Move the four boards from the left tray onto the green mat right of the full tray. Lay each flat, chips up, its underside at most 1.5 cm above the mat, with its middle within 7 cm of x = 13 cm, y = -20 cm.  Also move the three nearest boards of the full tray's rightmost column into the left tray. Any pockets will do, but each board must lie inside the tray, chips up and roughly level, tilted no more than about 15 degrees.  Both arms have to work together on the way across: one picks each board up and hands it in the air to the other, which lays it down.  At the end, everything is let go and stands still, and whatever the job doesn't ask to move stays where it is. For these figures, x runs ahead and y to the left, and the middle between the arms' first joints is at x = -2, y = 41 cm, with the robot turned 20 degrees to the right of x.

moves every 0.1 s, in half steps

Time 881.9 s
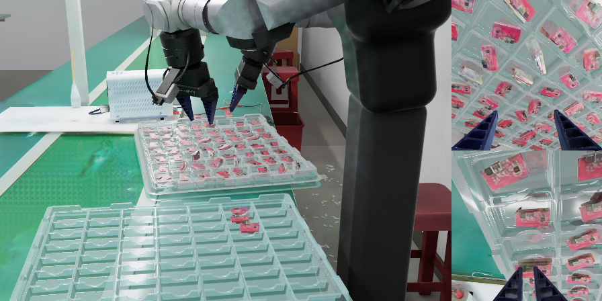C518 R508602645469595508507511401013e597529657 L489591573516597520421500561057e513518503

R496500490498496500490e494502502
R483502462494490498490e478512500
R466504423490480498504e454524497
R456502387488470498500e434532493
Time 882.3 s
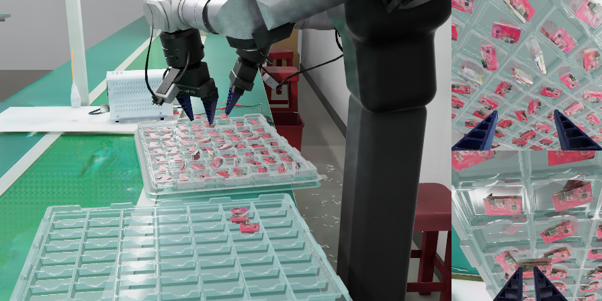C518 R504602634470595501517506402012e590532657 L489591573516597520421500561057e513518503

R453496363488460496500e418534488
R453488349488452496490e402532484
R459480345490448498490e396524480
R473476353496446498504e393514476
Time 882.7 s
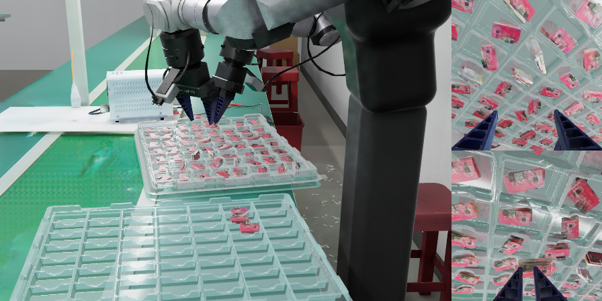C518 R496600604476596484549498413012e571537653 L489591573516597520421500561057e513518503

R483472368500446498500e395504474
R490470388502448500500e403496474
R494474414506456502490e419492476
R499482440506468502490e440490479
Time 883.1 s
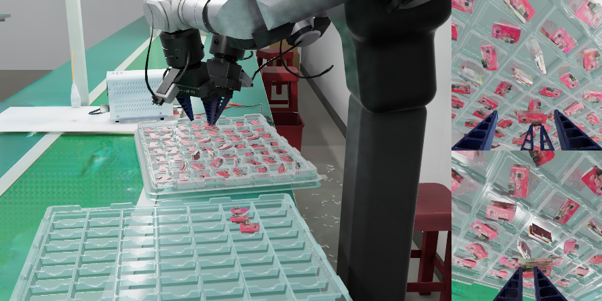C518 R495594583482596479575500434012e554537649 L489591573516597520421500561057e513518503

R501490464504480500504e464492487
R500496486502492500500e484498494
R498498496
R500500500500498500490
